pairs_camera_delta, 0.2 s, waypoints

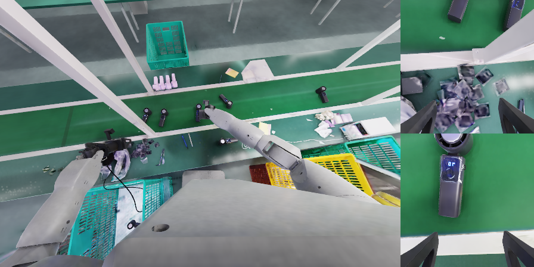R 30 -140 894, -14 -3 99, 99 -1 14, 64. L -498 52 749, 15 -24 96, 98 -12 -18, 62. Base. Camera 919, 1 -33 -94

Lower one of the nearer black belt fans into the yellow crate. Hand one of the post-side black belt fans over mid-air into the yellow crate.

R: position x=-4 y=-3 z=+0 rotation rx=-0.3 ry=-0.7 rz=+1.1 grip=+1 | L: position x=-5 y=-24 z=+8 rotation rx=+0.6 ry=+2.0 rz=+4.1 grip=+1 | base forward=+0 left=+0 turn_left=+0.0
